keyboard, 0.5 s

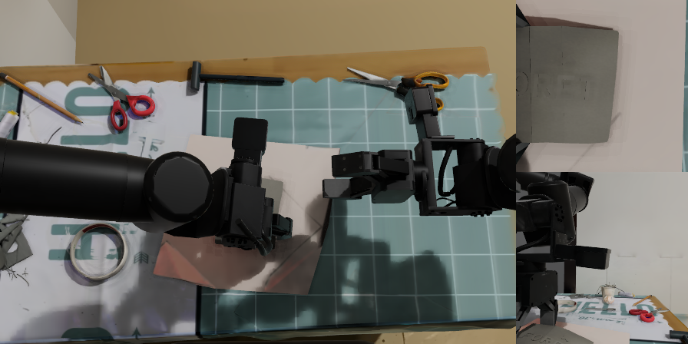R 66 712 194, -100 0 0, 0 100 0, 106. L -33 856 150, 0 100 0, 100 0 -9, 94. Camera 872, -2 96 27, 100 2 0

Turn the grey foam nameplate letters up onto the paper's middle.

L> f10 x18
